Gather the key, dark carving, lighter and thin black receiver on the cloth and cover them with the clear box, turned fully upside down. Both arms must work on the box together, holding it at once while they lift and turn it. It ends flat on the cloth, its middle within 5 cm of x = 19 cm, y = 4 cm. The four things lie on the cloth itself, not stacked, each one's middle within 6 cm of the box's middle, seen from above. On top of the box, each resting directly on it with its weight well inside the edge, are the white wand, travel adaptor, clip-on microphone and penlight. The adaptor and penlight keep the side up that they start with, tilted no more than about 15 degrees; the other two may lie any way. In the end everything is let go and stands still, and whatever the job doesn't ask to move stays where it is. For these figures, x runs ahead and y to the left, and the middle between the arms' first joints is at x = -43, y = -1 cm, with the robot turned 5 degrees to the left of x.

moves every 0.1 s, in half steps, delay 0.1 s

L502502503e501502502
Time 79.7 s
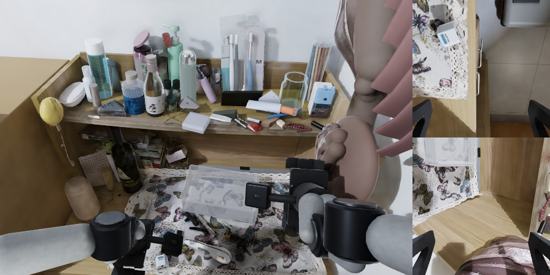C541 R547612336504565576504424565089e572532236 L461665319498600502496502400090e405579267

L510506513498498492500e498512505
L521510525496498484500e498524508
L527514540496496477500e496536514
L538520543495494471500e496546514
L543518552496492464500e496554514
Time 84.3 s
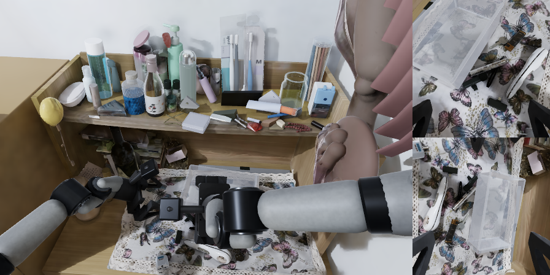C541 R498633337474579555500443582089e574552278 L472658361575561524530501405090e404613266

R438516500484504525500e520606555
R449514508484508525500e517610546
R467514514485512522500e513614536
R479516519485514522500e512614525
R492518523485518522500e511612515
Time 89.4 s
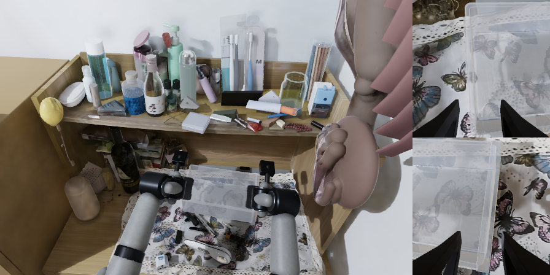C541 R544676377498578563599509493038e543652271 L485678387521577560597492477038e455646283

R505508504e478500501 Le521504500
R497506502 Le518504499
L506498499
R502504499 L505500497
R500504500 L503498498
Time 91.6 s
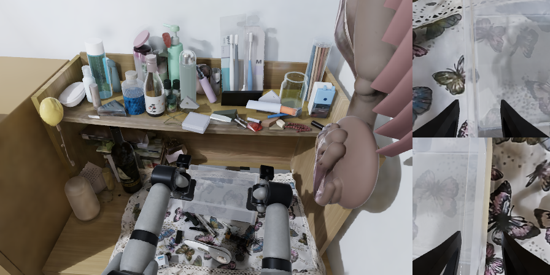C541 R546689381498586552599509489038e539647279 L485689390517586548597492478038e462639290

R500502509 L497510511498498501500
R502496508 L496506509
R501494506500500500495 L499500507500500500495
R502496503500500500495 L498498505500500500495
R500494504500500500492 L496500505501498502492
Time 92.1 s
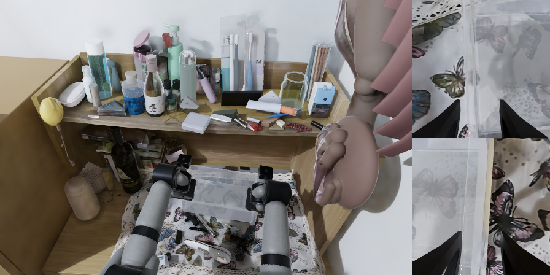C541 R546690382497587549599510488033e539646280 L485690391517587546597492478033e462637292

R499492503500500500492 L495500503501498502492
R499494503502500499492 L497500502500500500492
R501494502502500499492 L497502502500500500492
R501496502500500500492 L497502502501498502492
R501496502500500500492 L497500502500500500492
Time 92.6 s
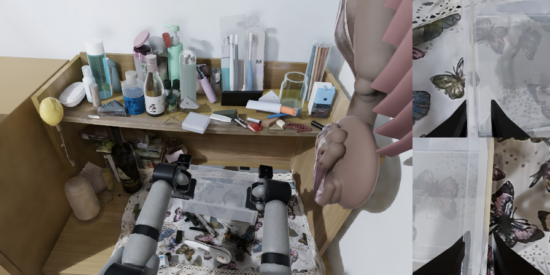C541 R546690382497587550599510488018e539645281 L485690392517587546597492478019e463637292

R501498502500500500493 L498500501500500500493
R500500500500500500495 L500500500500500500495
R500500500500500500495 L500500500500500500495
R499500498500500500495 L502500499500500500495
R500500500500500500495 L502500499500500500495
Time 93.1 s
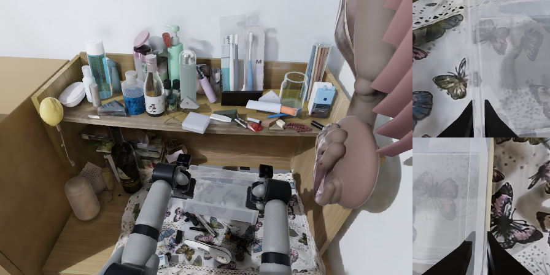C541 R546689382498587550599509488010e539645281 L485690392517587546597492479009e463637293

R500500500500500500506 L502500499500500500495
L500500500500500500506
hold
hold
hold
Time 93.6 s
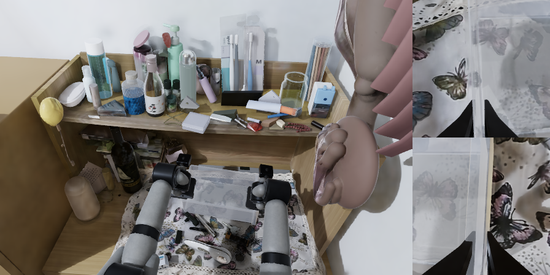C541 R546689382498587550599509488010e539646280 L485690392517587546597492479009e462637292

R500478504509500500500 L502478503509500500500
R502456508517498497500 L501456506519500496500
R505452518529496495500 L503454510528498496500
R507466521536494496500 L505472509533496497500
R514486520537494497500 L511492503535494496500
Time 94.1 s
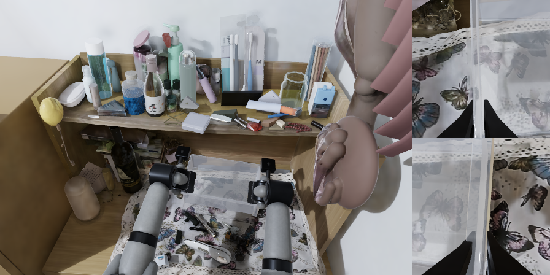C541 R548680386500575566599508491010e540649276 L486679396519575563597493479008e462643286

R514494520537492497500 L512502500533494497500
R514492524537492497500 L511502503535494496500
R512488525538492495500 L511500508536494498500e525536451
R508492526538492495500 L508500509536492498500e529530458
R509498525536492496500 L512504509535494496500
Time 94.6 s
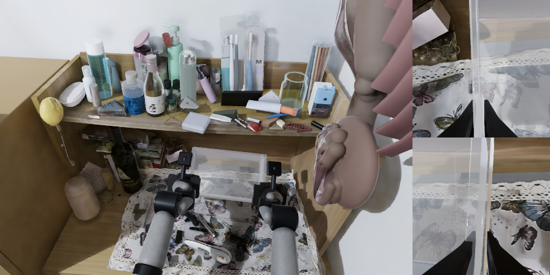C541 R551678392498552586600506498010e543655267 L489677398517552584598496482008e464651276

R505506525536494498500 L512510514535496496500
R499508526537496497500 L516512516534498499500
R489520525533498497500 L517522518532498500500
R479524523531498498500 L521526520531500498500e534490515
R467530514516496500517 L526532510517502497519e534490515
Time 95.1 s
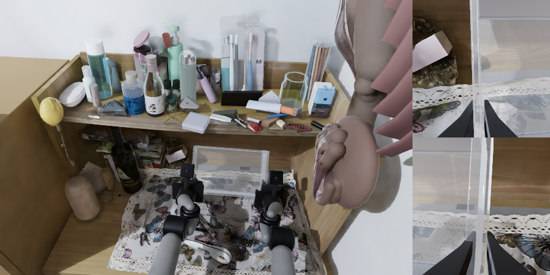C541 R553682398498519598600502502010e544656265 L491682402514519597599499486008e469654273

R461524508503494501517 L539528501503506498519
R465526495495492503510 L543518492495512496511
R466532485489488504500 L535526480489516497500
R463538475484486504500 L535530473485518497500
R460548470482486505500 L540536468483516498500
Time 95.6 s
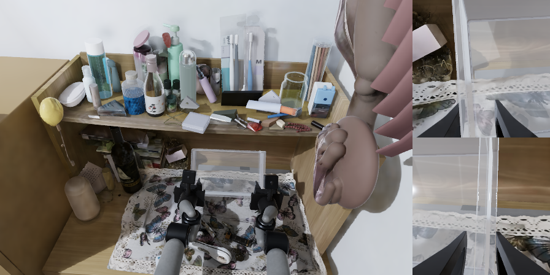C541 R551683399495519598600502504027e544655267 L493684402517519597599498483027e471653273

R460556465480488505500 L539544464480514497500
R461564463476490507500 L537550461479512496500
R466552473478490506500 L541538468482510496500
R471538484482490505500 L545522477485506497500
R474524510490490506500 L547506506491506496500
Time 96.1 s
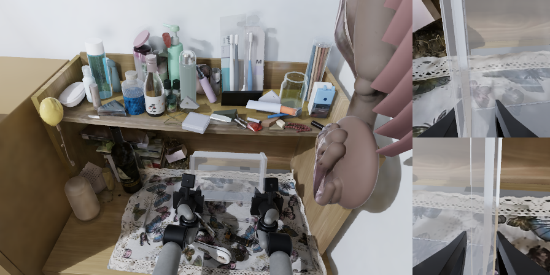C541 R550687395493529595600503507027e545656264 L493690398519530593598497481028e470655271

R475514528494490506500e511482535 L549496525497508495500
R470510524496492505500e509482532 L545496523498508497500
R466508521497492504500 L541490523500508496500
R464510522499492503500 L540494521502508495500
R463510521498492505500 L539492520502508495500
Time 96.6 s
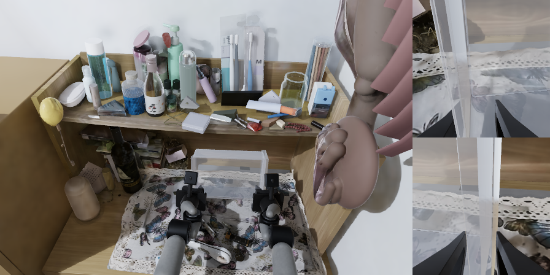C541 R552689400492533594600504508027e547653270 L495693402518534592598496483028e472652276

R465510515498492505500 L538494515501508497500
R463508512498492505500 L537494513501510497500
R463510507499492503500 L536496507500510496500
R463514503499492503500 L536500503500508496500
R464520502498492505500 L537506500500508496500
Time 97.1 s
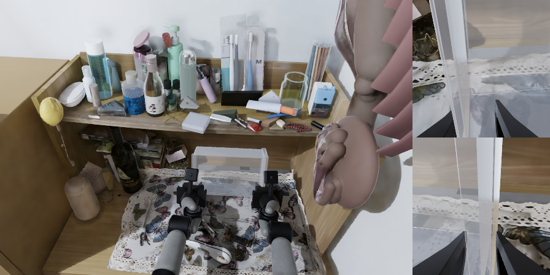C541 R552690403492532594600503508027e547650274 L495693405518534592598496482028e473649280

R464522502498492505500 L537508500501508497500
R462520498496492505500 L536504498501508497500
R463518496496492505500 L536500498500508496500
R463518496496492505500 L536496498500508496500
R463518496496492505500 L536498498498508497500
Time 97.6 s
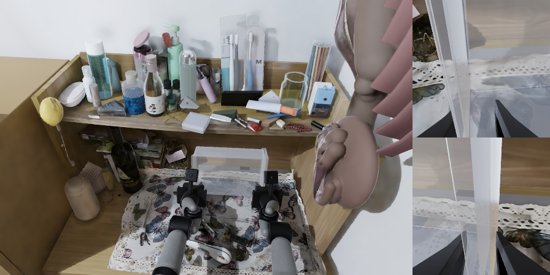C541 R552690404491531595600504508027e547649275 L495694406518533593598496482028e473648281

R463518496496492505500 L536498498498508497500
R462518494496492505500 L536498496498508497500
R462518494496492505500 L536500496498508497500
R462518494496492505500 L536498498500508496500
R462518494496492505500 L536496498500508496500
R462518494496492505500 L536500496498508497500
R462518494496492505500 L535496496498508497500
R463518496496492505500 L536496498500508496500
R462518494496494505500 L536496498501508497500
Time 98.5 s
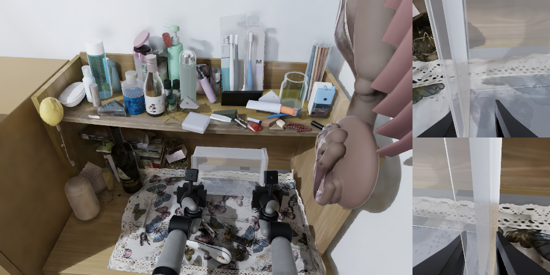C541 R552691404491531595600504508027e547649275 L495694406518533593598496482028e473647282

R462518494496494505500 L536496498500508496500
R462518494496492505500 L535496496498508497500
R462518494496492505500 L535496496498508497500
R462518494495492503500 L537496497501508497500
R463518496495492503500 L537496497501508497500
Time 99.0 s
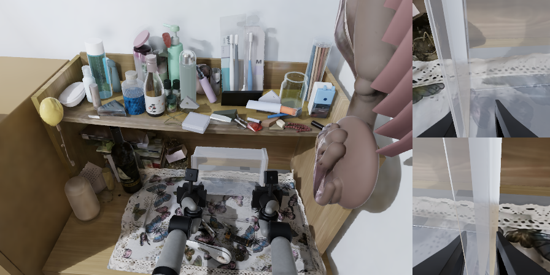C541 R552691404491531595600504508027e547649275 L495694406518533592598496482028e473647282

R463518496496492505500 L536494498500508496500
R462518494496492505500 L536494498500508496500
R462518494496492505500 L536494498501508497500
R462506498496492505500 L536484503501508497500
R463496503496492505500 L536474507500508496500
R464498509497492504500 L538478511500508496500
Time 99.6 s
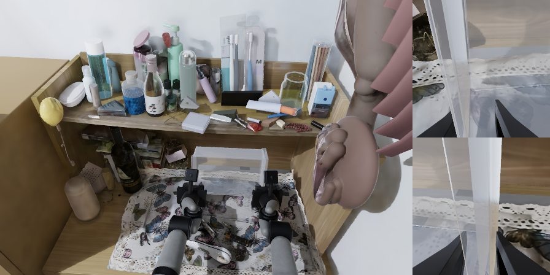C541 R552691404491532594600504508027e547649276 L495694406518534592598496482028e473647282

R464502513499492503500 L537488513501508497500
R465506515497494504500 L538492515501508497500
R465504511498494505500 L538490511503508496500
R464510504500492504500 L540492505502508495500
R464516502499492503500 L538500502500508496500
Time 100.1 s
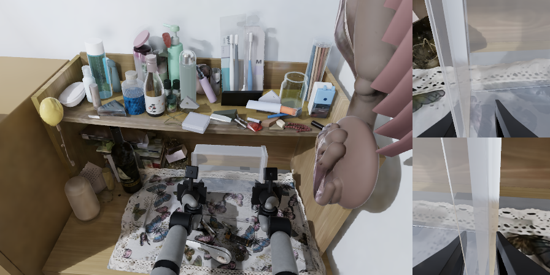C541 R552690407491532594600504508027e547647279 L495693409518534593598495483028e474644285

R463520500497492504500 L537504500501508497500
R462520498497494504500 L536506498501508497500
R463518496497494504500 L536502498498508497500
R465516495496494505500 L537498497498508497500
R465516495496492505500 L536496496498508497500
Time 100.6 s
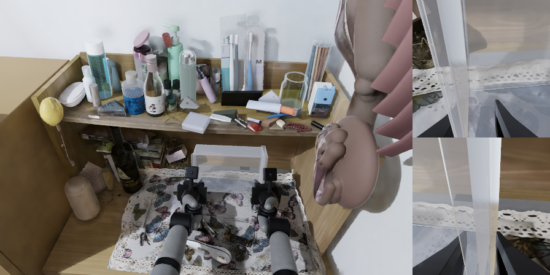C541 R552691408491531595600504508027e547646280 L495694409518533593598496483028e474643287

R465516495496492505500 L537496497498508497500
R466516496496492505500 L537494500501508497500
R465516495496492505500 L537494500501508497500
R465516495496494505500 L536498496498508497500
R465516495497494504500 L536496496500508496500
